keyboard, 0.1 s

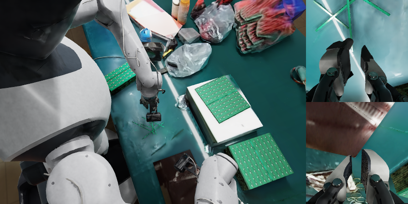R 198 868 87, 0 100 0, 66 0 75, 12. L -19 934 456, 0 100 1, -100 0 -8, 10. Camera 968, 0 89 46, 100 0 0

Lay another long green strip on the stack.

R> x1 L> f1
